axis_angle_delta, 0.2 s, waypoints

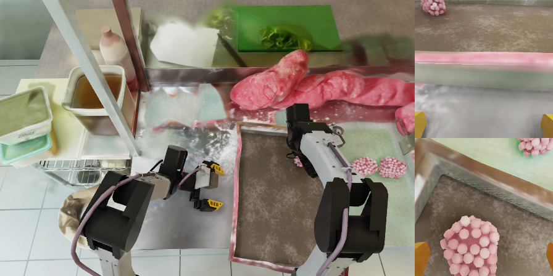R 386 -330 72, 12 -55 -83, -96 -29 5, 94. L 294 -30 25, -9 -93 -36, -100 9 2, 93. Camera 58 7 851, 45 0 -89, -1 -100 -1

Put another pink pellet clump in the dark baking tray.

right position: -0.5 -3.7 3.0; rotation: 0.79 -0.61 0.01 2.2; gripper: 9.4
left gripper: 9.4
